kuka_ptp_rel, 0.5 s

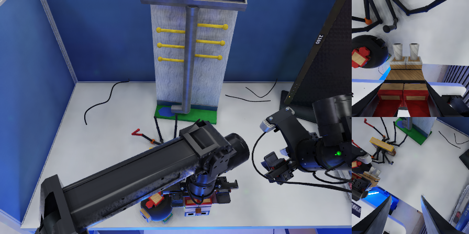R joints 7 64 71 -64 -10 -19, 272 -237 231, 46 24 -86, 49 -87 2, 57. L joints -61 129 123 -85 -2 -62, 220 -65 118, 0 0 -100, 4 -100 0, 63. Camera -2 2 703, 65 -3 -76, -3 -100 1

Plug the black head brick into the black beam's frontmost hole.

R: PTP_REL {A1 3.37, A2 11.44, A3 8.70, A4 -0.18, A5 -2.98, A6 -7.26}
L: PTP_REL {A1 2.01, A2 -10.01, A3 -5.41, A4 -4.48, A5 -0.12, A6 2.81}
L: GRIP(21.7)
